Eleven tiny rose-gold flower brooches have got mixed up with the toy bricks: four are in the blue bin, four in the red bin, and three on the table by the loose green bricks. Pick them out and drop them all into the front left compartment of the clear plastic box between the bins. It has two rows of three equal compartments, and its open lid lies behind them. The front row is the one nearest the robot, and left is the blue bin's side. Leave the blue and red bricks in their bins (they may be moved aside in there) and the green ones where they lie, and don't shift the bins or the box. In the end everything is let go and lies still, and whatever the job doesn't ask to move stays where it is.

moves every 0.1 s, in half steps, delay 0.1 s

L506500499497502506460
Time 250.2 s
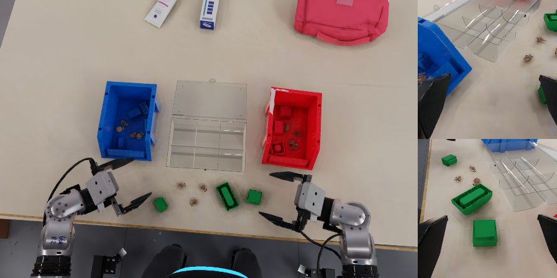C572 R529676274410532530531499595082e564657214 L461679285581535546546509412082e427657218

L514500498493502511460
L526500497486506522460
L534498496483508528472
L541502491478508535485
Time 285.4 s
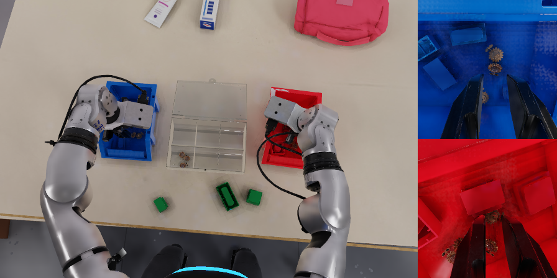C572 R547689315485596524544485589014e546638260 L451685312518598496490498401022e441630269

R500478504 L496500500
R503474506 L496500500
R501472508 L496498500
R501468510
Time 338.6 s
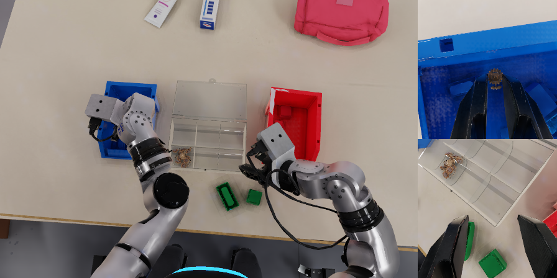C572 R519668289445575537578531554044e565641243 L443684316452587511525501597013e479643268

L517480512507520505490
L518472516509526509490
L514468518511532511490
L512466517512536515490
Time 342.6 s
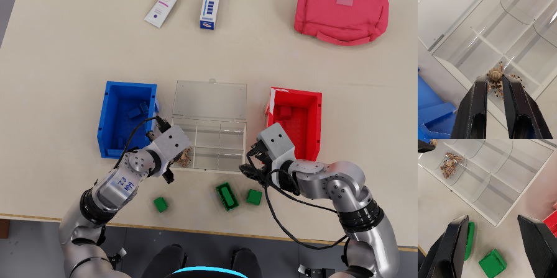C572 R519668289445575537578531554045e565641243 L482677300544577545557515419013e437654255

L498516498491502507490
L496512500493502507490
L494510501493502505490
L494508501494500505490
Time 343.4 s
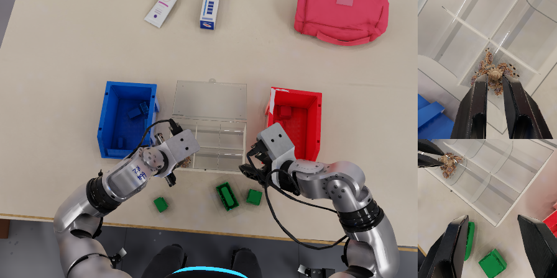C572 R519668289445575537578531554045e565641243 L482684297537587534548513413014e437649259

L499490508501496494506
L497492506499494494500
L497492506500494496500
L497492506501494494500
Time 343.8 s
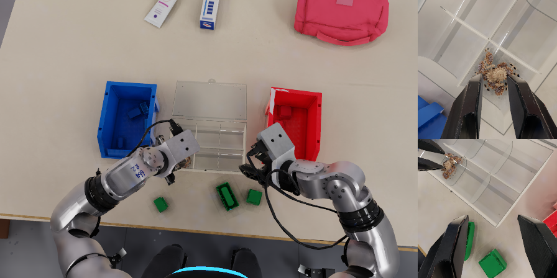C572 R519668289445575537578531554045e565641243 L483684297537587533548513413022e437648260

L497492506502494496500
L499494506
L499494506
L500496502
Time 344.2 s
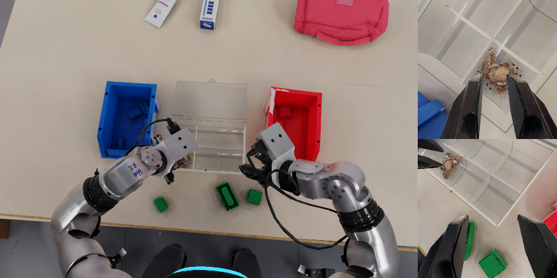C572 R519668289445575537578531554045e565641243 L482683298538586534550512414022e437649259

hold
hold
hold
hold
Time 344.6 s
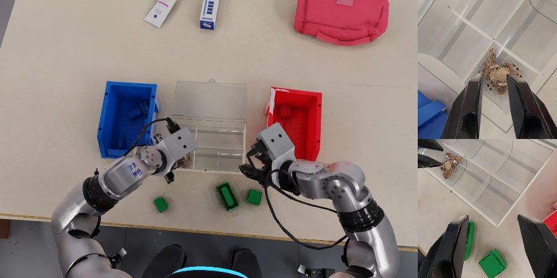C572 R519668289445575537578531554045e565641243 L482683298538586535551512415022e436648259

L494486505500502498500
L489472509502504498500
L471458493500506498500
L455454473496506498500
L455458461496506498523
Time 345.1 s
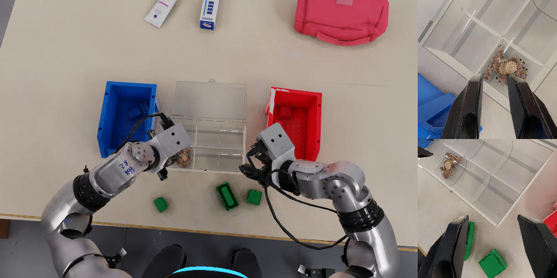C572 R519668289445575537578531554045e565641243 L478678299538586535549513414022e433644259

L463470460496504498523
L478478464496504498513e465464472
L479482472e469460473
L487488477
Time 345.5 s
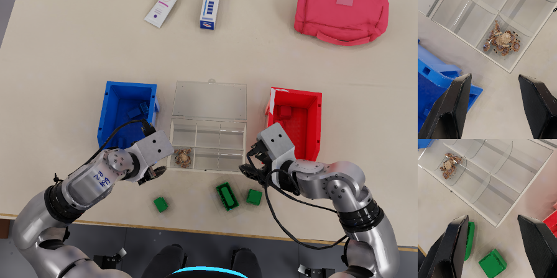C572 R519668289445575537578531554045e565641243 L471672293538586533548512413044e426639254

L494494479
L492494487
L491492489e486472483
L489492489498500500500e486466483
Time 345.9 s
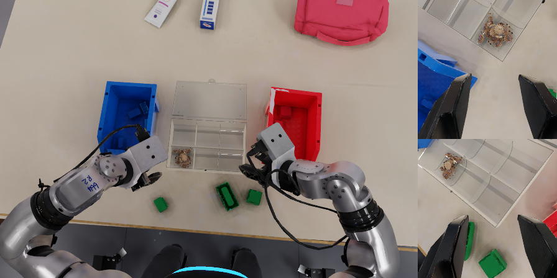C572 R519668289445575537578531554045e565641243 L469670289540586532547511412044e423634251

L490496485
L494498485
L495500491
L496498498
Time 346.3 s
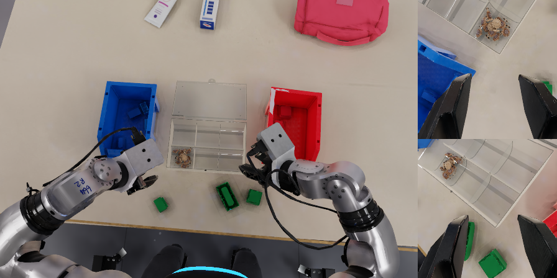C572 R519668289445575537578531554045e565641243 L467669287539587531546510412044e421630249

hold
hold
L496502500
hold
hold
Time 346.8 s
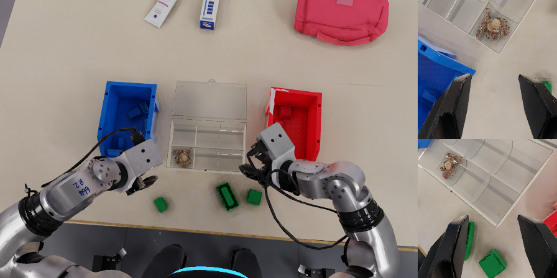C572 R519668289445575537578531554045e565641243 L467669287540586531546510412044e420630248

hold
hold
hold
hold
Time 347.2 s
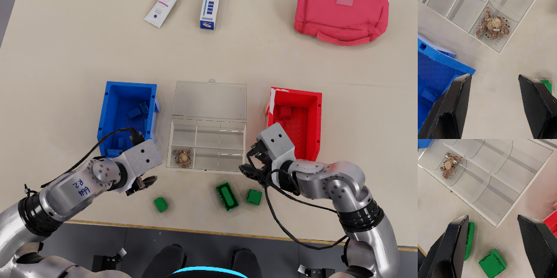C572 R519668289445575537578531554045e565641243 L467669287539587531546510412044e420630248

hold
hold
hold
hold
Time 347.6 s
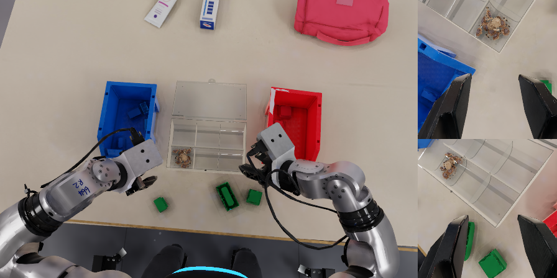C572 R519668289445575537578531554045e565641243 L467669287539587531546510412044e420630248

hold
hold
hold
hold
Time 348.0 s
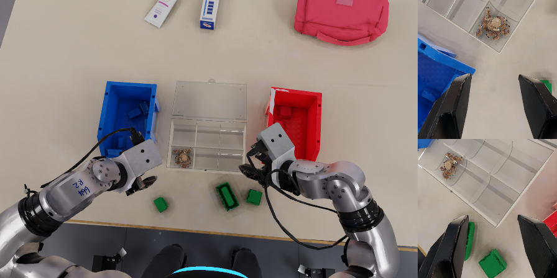C572 R519668289445575537578531554045e565641243 L467669287539587531546510412044e420630248

done
